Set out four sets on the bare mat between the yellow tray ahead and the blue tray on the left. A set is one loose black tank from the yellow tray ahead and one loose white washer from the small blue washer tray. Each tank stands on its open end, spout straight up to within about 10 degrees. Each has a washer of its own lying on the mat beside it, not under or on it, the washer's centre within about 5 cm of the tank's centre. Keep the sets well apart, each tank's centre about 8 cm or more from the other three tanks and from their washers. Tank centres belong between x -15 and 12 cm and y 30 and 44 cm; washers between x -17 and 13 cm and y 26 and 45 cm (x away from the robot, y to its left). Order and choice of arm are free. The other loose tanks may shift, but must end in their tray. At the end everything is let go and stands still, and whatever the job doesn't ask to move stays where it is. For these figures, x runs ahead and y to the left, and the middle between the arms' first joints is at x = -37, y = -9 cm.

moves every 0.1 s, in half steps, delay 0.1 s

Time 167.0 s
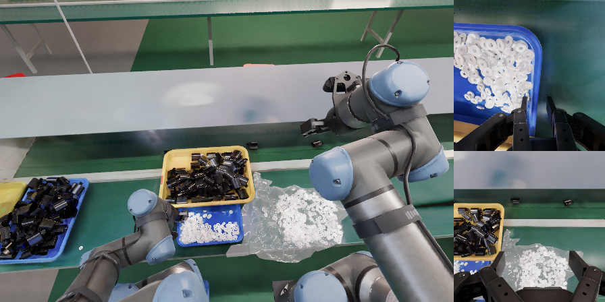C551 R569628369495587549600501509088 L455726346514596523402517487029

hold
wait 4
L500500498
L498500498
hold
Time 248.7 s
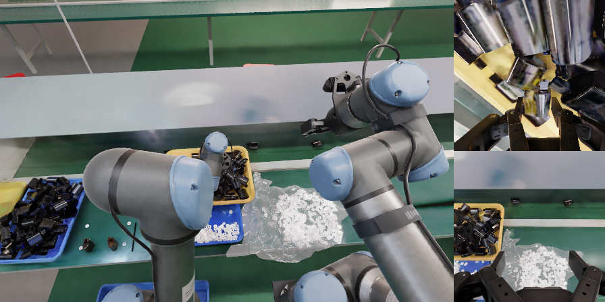C551 R569628369495587549600501509088 L475719415477587543447525419043

hold
hold
hold
L500502500500500500460
L500502500500500500460
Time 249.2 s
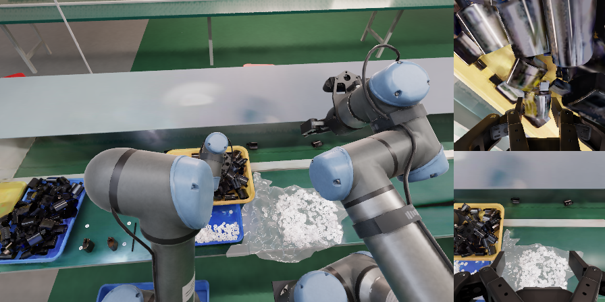C551 R569628369495587549600501509088 L476719415477587543447525419043

L500500500500500500460
L500500500500500500463
L500500500500500500463
L500500500500500500463
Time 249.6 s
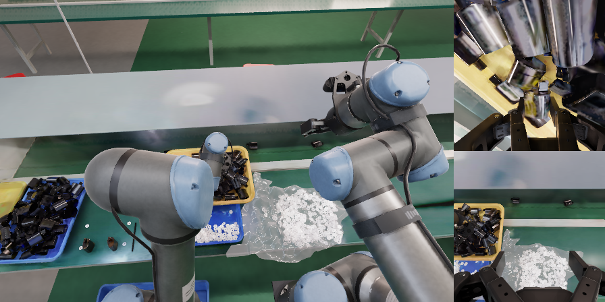C551 R569628369495587549600501509088 L476719415477587543447525419037

L500494500
L500488500
L500462500
L500438500
L489412494493504493490
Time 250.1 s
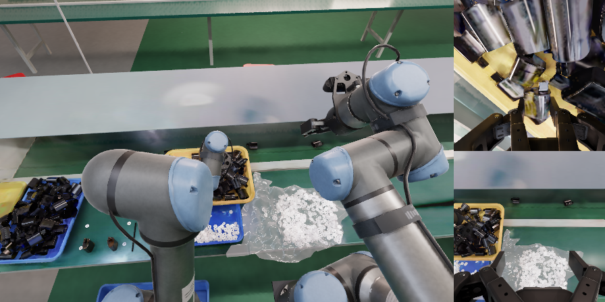C551 R569628369495587549600501509088 L476716415477588542447525419037

L477404483486506487490
L457408471475510481490
L446420463470512478490
L437428457466516475490
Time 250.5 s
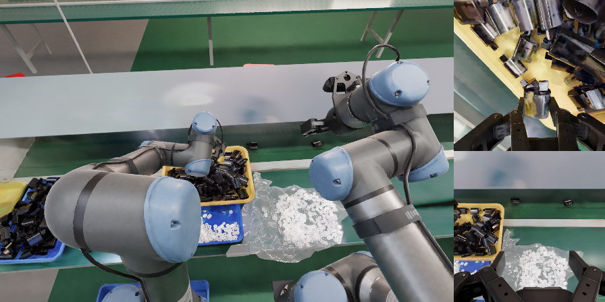C551 R569628369495587549600501509088 L471700411486593534446521419037

L437428457469516473490
L439430456469514473490
L439430457469514473490
L439430457466514475490
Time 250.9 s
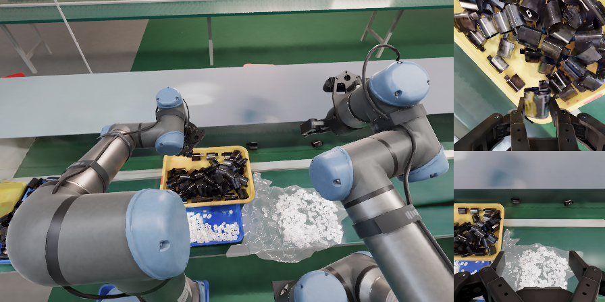C551 R569628369495587549600501509088 L460688403504599514441513420037

L437430457466516475490
L461454472479510484490
L482480488491504492490
hold
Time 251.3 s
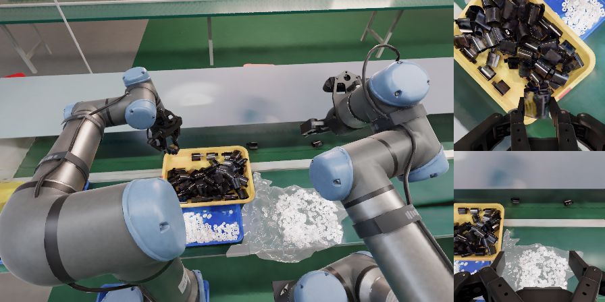C551 R569628369495587549600501509088 L451678397517598496436508423037

hold
hold
L474526489490500500490
L408592449462504497490
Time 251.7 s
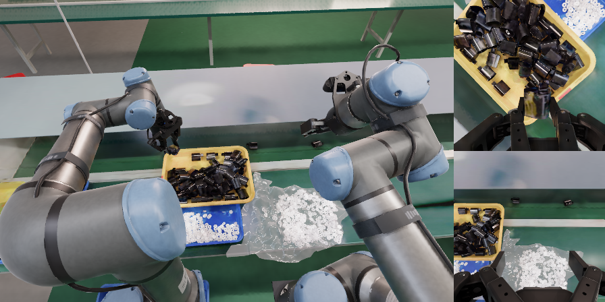C551 R569628369495587549600501509088 L450678397517598495436507423037

L337664386428510484490
L370628405442508485490
L369624368434510471490
L379608338432510454490
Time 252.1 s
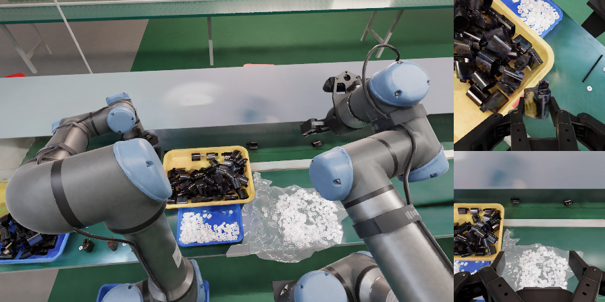C551 R569628369495587549600501509088 L429700381524589462433487427037

L394594355441508458490
L430556378456504457490
L459530417472504468490
L465524430475502473490
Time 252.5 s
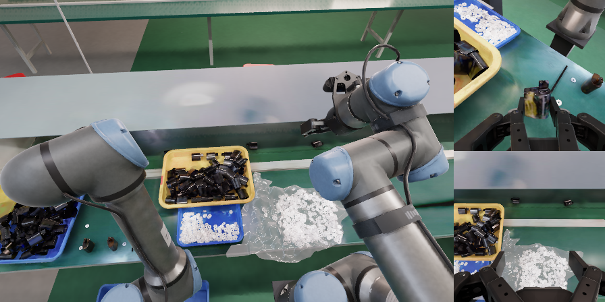C551 R569628369495587549600501509088 L412715357541563434425482436037

L493504482495502493490
hold
hold
hold
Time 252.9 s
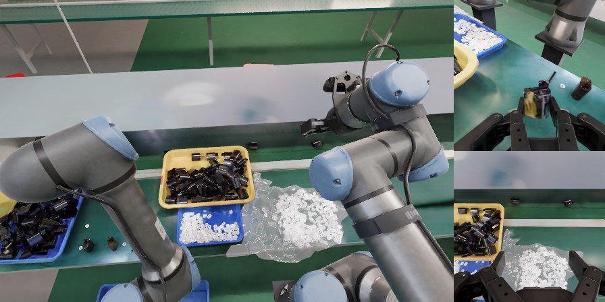C551 R569628369495587549600501509088 L409716352545556430423484438037

hold
L484508489494502489490
L449524468478510465490
L419540447469514441490
L424538452470514443490
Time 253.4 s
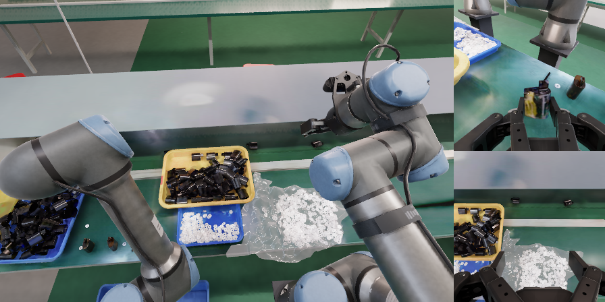C551 R569628369495587549600501509088 L404719348548545425420489442037

L459522472486506467490
L489506492496502491490
hold
hold
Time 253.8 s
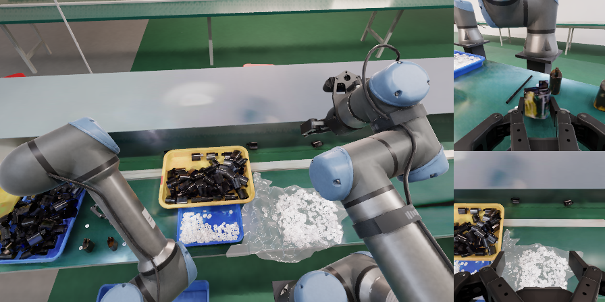C551 R569628369495587549600501509088 L397722344552527419416500446037

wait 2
L500502502
L500504502
L500506500
L500508500
L500506500
L500506500
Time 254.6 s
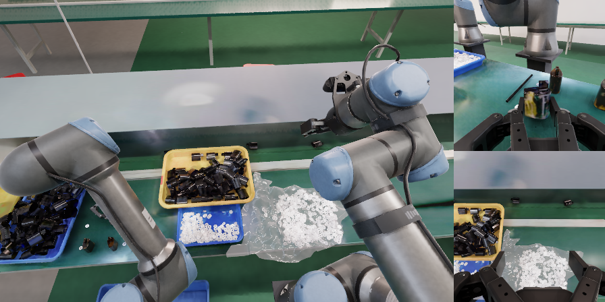C551 R569628369495587549600501509088 L397723344552528419416500446037

L500506500
L500508500
L500508500
L500508500
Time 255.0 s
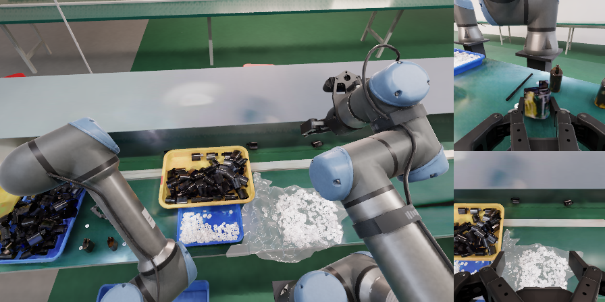C551 R569628369495587549600501509088 L397724344552528419416500446037

L500504500
hold
hold
hold
L500502500500500500514
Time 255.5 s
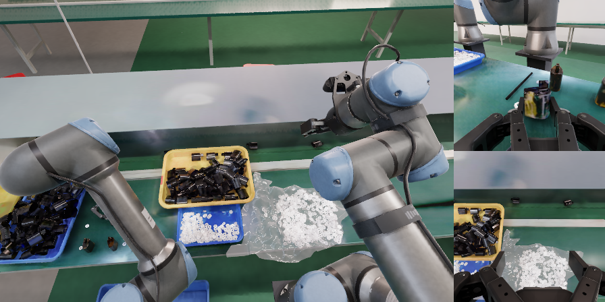C551 R569628369495587549600501509088 L397724344552528419416500446037

L500502500500500500511
L506480491500500500511
L512460482500500500507
L515442476
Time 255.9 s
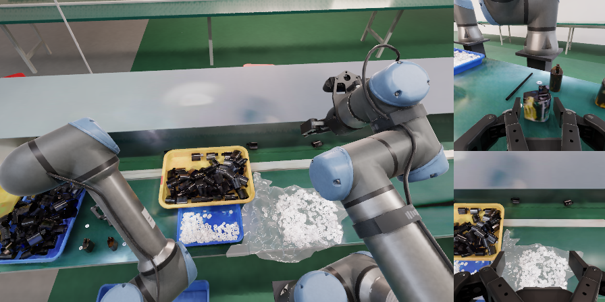C551 R569628369495587549600501509088 L398723343552528419416500446048

L513442476
L521428488507502505500
L531414500514502511500
L533426521527504520500
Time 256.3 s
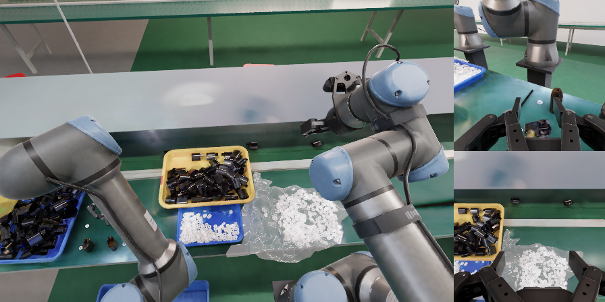C551 R569628369495587549600501509088 L401711340551530420416499446048

L527448530532504525500
L521466539537506528500
L521464539535506527500
L523464539535506527500
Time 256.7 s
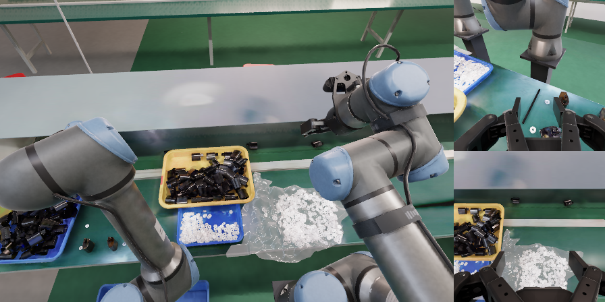C551 R569628369495587549600501509088 L406702345543553427415497448048

L523464539535504527500
L523464539537504528500
L523464539537506528500
L523464539535506527500
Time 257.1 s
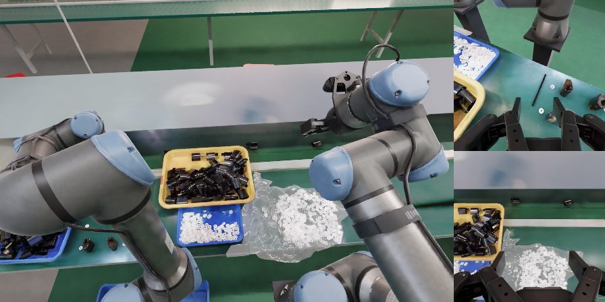C551 R569628369495587549600501509088 L410695352530574440414494450048

L521464541535506527500
L513476527523502517500
L506488511511502506500
hold
